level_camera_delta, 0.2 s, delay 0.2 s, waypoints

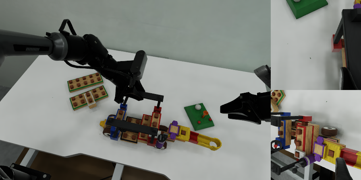R 262 417 219, -59 76 27, 78 62 -8, 36. L 15 449 299, 63 77 -14, -23 1 -97, 21. Camera 643, 0 82 57, 100 0 0

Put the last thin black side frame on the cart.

R500500500500500500499 L498500493500500500479
